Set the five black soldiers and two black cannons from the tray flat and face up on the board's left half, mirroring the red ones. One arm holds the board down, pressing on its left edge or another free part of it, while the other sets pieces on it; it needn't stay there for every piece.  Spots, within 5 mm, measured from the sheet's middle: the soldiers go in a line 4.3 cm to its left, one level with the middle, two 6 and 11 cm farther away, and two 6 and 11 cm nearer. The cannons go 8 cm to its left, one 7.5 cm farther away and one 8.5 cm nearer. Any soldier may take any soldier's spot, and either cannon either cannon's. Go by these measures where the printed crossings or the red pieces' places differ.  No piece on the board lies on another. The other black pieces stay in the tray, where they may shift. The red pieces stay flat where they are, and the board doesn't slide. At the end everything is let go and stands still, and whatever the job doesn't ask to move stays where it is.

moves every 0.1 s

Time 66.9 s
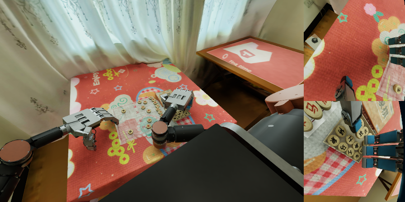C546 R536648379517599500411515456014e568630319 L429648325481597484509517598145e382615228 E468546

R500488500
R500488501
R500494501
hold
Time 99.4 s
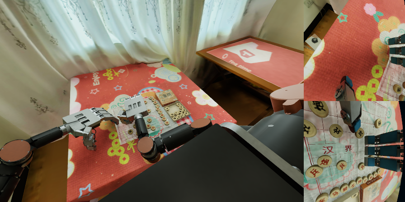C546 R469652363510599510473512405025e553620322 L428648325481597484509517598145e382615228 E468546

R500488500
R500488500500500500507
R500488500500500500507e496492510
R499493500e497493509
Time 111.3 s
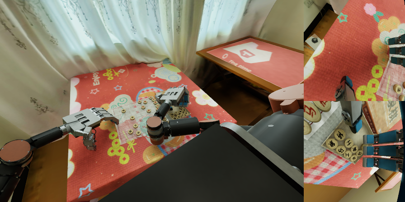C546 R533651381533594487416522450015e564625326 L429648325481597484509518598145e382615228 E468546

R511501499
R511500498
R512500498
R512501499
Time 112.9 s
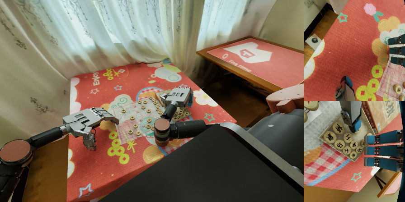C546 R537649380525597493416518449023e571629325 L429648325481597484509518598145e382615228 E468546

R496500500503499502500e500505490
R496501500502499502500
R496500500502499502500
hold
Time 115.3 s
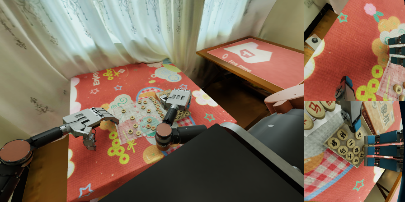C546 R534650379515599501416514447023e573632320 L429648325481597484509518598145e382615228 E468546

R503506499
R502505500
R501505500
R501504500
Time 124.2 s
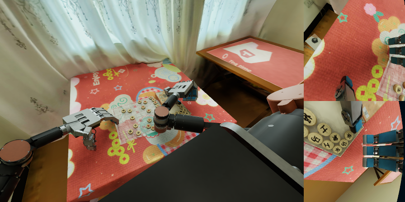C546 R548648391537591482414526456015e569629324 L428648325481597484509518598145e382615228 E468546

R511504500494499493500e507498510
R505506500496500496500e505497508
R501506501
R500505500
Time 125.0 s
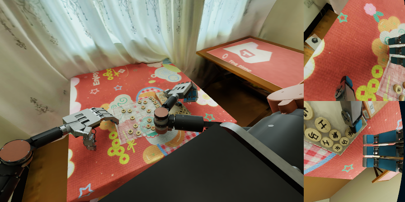C546 R549650389542588478416529454015e569628326 L428648325481597484509518598145e382615228 E468546

R492500496
R492500496e496496504
R493500495e497496504
R493499495
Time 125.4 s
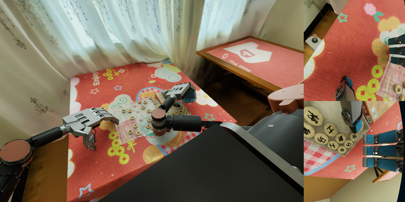C546 R546650387542588478416529454015e567627326 L428648325481597484509518598145e382615228 E468546

R491500493
R491500492
R491500492
R491500493
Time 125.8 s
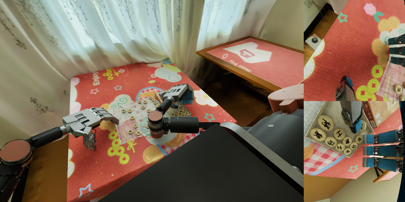C546 R542650384542588478416529454015e563626324 L428648325481597484509518598145e382615228 E468546

R492500493
R494500495
R498500498
R500499500e502498506
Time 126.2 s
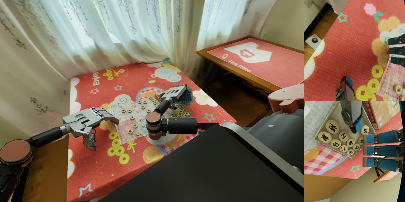C546 R540650382542588477416528454015e562625323 L428648325481597484509518598145e382615228 E468546

R500496500e502497508
R500493501
R497497500503500504510
R494500499504501507510
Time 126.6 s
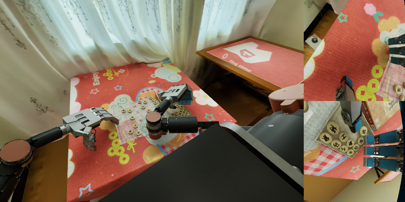C546 R539649383538590480414526455021e562625325 L428648325481597484509518598145e382615228 E468546

R495502499503501506505
R496501500503501504500
R497501499502501503500
R496501499502501504500
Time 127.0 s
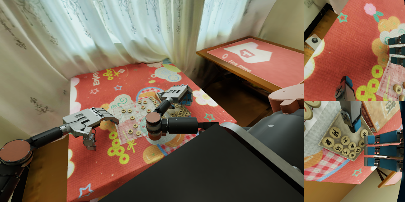C546 R537649382532593483412522458023e562625324 L428648325481597484509518598145e382615228 E468546

R496501500503501505500
R497501499503500504500
R497501499502500503500
hold
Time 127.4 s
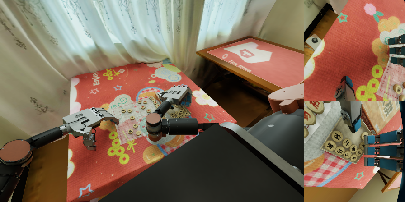C546 R535649382526596487411518459023e562626323 L428648325481597484509518598145e382615228 E468546

R499500500501501502500
R498500500502501503500
R498501499501500503500
R498501499501500502500
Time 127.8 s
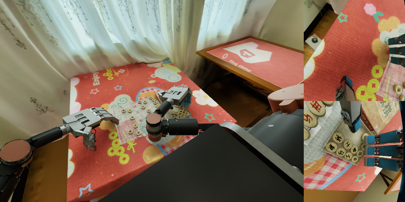C546 R535649382521597489410515460023e562626323 L428648325481597484509518598145e382615228 E468546

R498500500502501502500
R498500500501501503500
R498501499501500502500
R498501499502500502500
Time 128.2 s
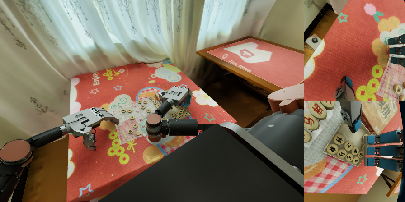C546 R534650382518598491409513461023e562626322 L428648325481597484509518598145e382615228 E468546

R498501500e500498504
R499499500e500497505
R500495500
R500497500
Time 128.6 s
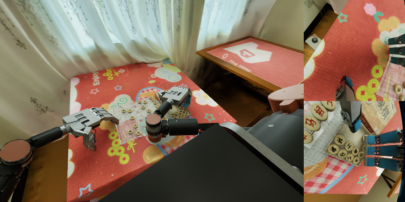C546 R533649382517598491409513461023e562626323 L428648325481597484509518598145e382615228 E468546

hold
hold
hold
R505500503499499498491
R509500506498497496491
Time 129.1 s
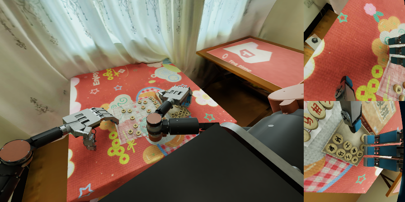C546 R535649383519598491409514460017e563626324 L428648325481597484509518598145e382615228 E468546

R510500506498496496500
R511500506498496495500
R510500507497496495500
R510500507497496496500
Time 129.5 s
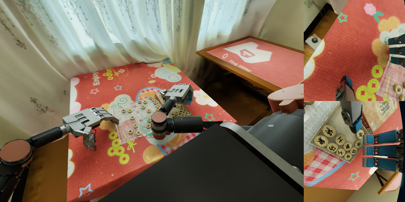C546 R539648386527595488414519453015e568627327 L428648325481597484509518598145e382615228 E468546

R511500506498496495500
R511500506498497495500
R510500507498497496500
R510500507498496495500
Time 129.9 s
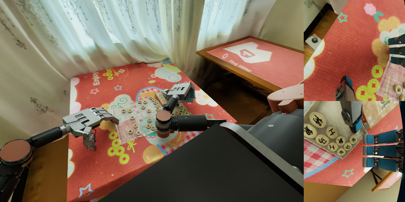C546 R544648389535593487418524448015e574627330 L428648325481597484509518598145e382615228 E468546

R510500506498496495500
R510500506498496495500
R511500507497496495500
R511500507497496495500
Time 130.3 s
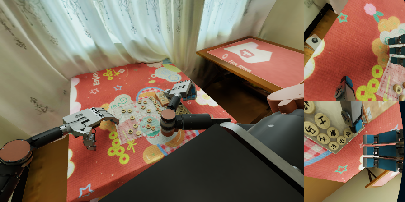C546 R548648392544589485424528442015e579628332 L429648325481597484509518598145e382615228 E468546

R506504503499498498500
R501508500
R500505500
R500502500
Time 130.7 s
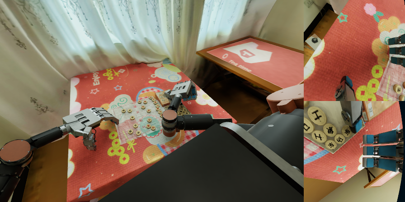C546 R549650392544588486425528441015e580628331 L429648325481597484509518598145e382615228 E468546

R497501497
R494501495
R492500494
R492500494
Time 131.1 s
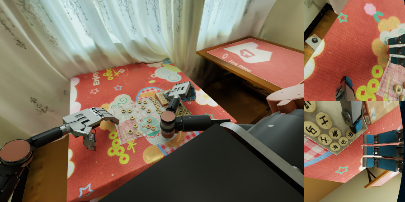C546 R547650390545588485425528441014e578628330 L428648325481597484509518598145e382615228 E468546

R493500494
R493500494
R492500494
R492500494
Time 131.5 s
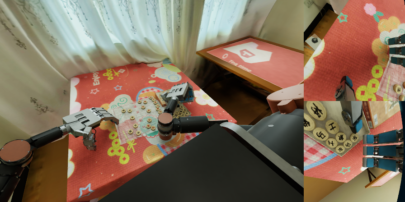C546 R544650387545588485425528441014e575628329 L428648325481597484509518598145e382615228 E468546

R496500496
R499499499
R500496500
R500494500
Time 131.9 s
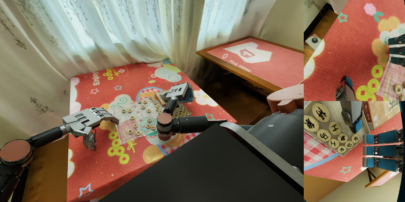C546 R543649387545588485425528441015e574628329 L428648325481597484509518598145e382615228 E468546

R495497498502503503510
R492500497503505506510
R493501497502504505505
R494501497502504505500
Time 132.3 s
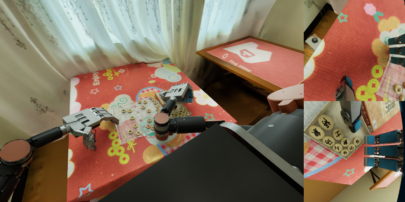C546 R540649386537592486419524447022e571627328 L428648325481597484509518598145e382615228 E468546

R494500497503504505500
R494500497503504505500
R495501497501503503500
R496501498501502503500
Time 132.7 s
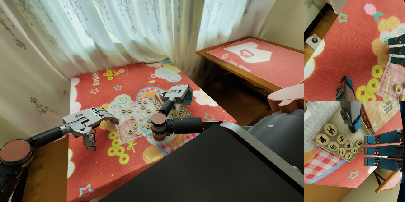C546 R538649384531594487415521451022e568627327 L428648325481597484509518598145e382615228 E468546

R495501498502502504500
R496501498502503503500
R496500498501503503500
R496500498501502503500
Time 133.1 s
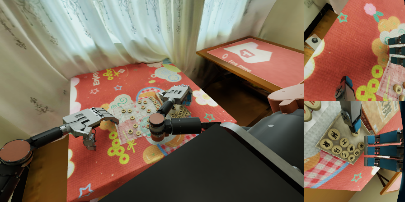C546 R536649384524596489412517456023e565626325 L428648325481597484509518598145e382615228 E468546

R498500499
R498500499501501501500
R497501498501502502500
R497501498501502502500
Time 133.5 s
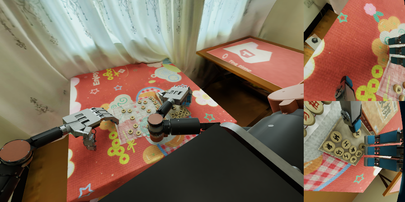C546 R535650383522597490411516458023e564626324 L428648325481597484509518598145e382615228 E468546

R498500499501501502500
R498500499500501502500
R498500499501502502500
R498500499
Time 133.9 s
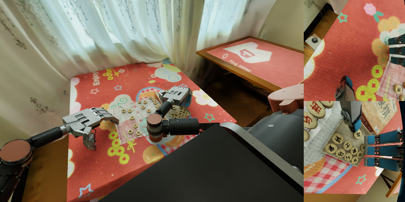C546 R534650383519598491409514460023e563626324 L428648325481597484509518598145e382615228 E468546

R498501499500501501500
R498501499501501502500
R498500499501501502500
R499498499
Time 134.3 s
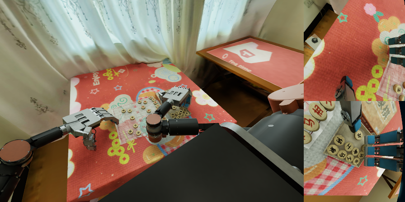C546 R533649382516598492408512462023e562626323 L428648325481597484509518598145e382615228 E468546

R500497500
hold
hold
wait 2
R501502499502500500500
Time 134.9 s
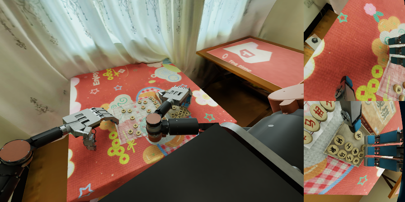C546 R533649382516598492408512462023e562626323 L428648325481597484509518598145e382615228 E468546

R502505499504499500500
R503507499505499500500
R503507499505499500500
R502506499
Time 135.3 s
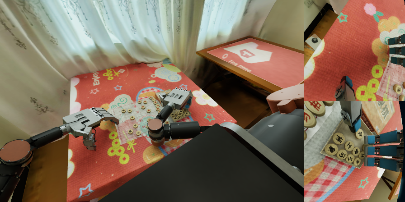C546 R534652382516599499409514462023e565628321 L428648325481597484509518598145e382615228 E468546

R501505499
R501503500
R502502501
R501502501
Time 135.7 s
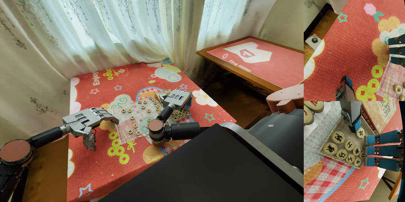C546 R535653382516599499409514462023e565628321 L428648325481597484509518598145e382615228 E468546

hold
R500500500500500500488
R500500500500500500489
hold
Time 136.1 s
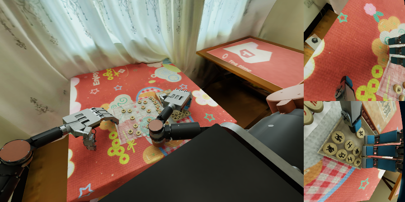C546 R535653382516599500409514462014e565628321 L428648325481597484509518598145e382615228 E468546

hold
hold
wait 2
R500498500
R500496499
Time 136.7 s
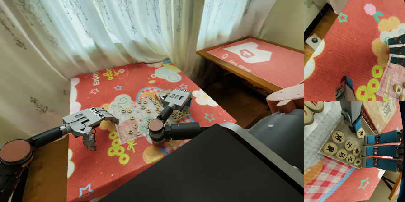C546 R535652382516599499409514461015e565628321 L428648325481597484509518598145e382615228 E468546

R500493500
R500490501
R500488500
R500488500
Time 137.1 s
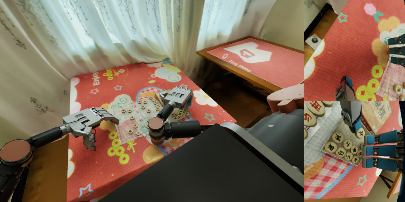C546 R535648382516599499409514461015e565627323 L428648325481597484509518598145e382615228 E468546

R500489501
R500489501
R500494500
hold
